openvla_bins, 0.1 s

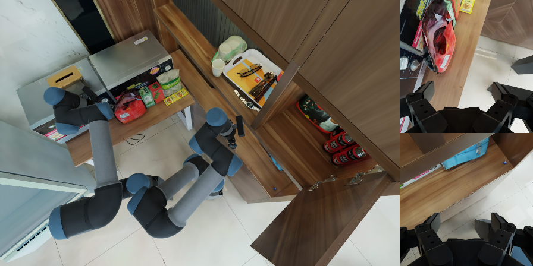R 176 27 963, 40 32 86, 5 93 -37, 75. L -532 -121 1033, 22 11 97, 75 62 -24, 85. Camera 1312, 0 -37 -93

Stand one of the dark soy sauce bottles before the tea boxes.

138 137 114 126 145 143 196 111 133 122 134 133 126 255
